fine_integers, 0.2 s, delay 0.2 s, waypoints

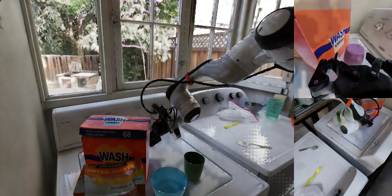R 627 253 67, 2 94 -34, 100 -3 -1, 85. Camera 34 437 465, 88 -36 -30, -38 -93 1
62684,25275,6656,-14878,-14365,-10282,8460

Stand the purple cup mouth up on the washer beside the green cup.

63474,26681,5656,-15064,-14536,-10342,8460
